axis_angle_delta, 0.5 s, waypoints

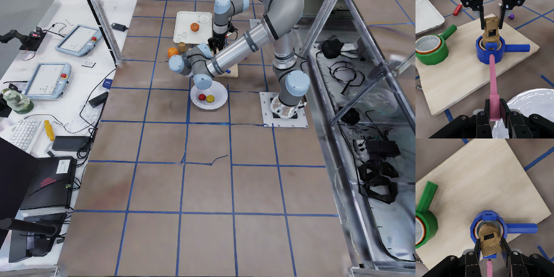R 386 59 116, 0 -1 -100, -82 58 0, 30. L 479 191 83, -38 -55 -75, -82 58 0, 15. Camera 462 1122 1000, -2 -48 -88, -100 -1 3

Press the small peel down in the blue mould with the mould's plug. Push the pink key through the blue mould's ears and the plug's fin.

right position: 0.0 -0.1 -1.8; rotation: -0.16 0.52 -0.84 0.1; gripper: 0.0
left rotation: 0.58 -0.45 -0.68 0.1; gripper: 0.0
